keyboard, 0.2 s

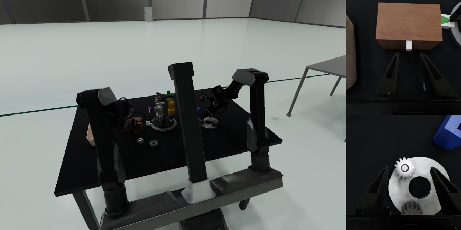R 194 617 983, -58 76 31, 44 -3 90, 63. L -248 598 844, -8 65 76, 99 0 11, 31. Camera 680, 0 53 85, 100 0 0

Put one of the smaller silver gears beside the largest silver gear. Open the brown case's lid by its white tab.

R> a7 f18 w3 x3 L> a2 f15 w16 i1 x3
